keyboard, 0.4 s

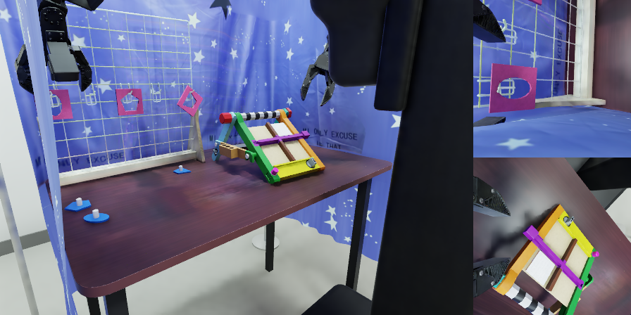R 261 65 956, -34 91 -26, -94 -30 17, 60. L -448 22 694, -42 70 58, -79 4 -62, 99. Camera 281, 0 27 96, 100 1 0

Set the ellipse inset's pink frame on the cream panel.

L> a7 r1 s2 k1 j1 x1
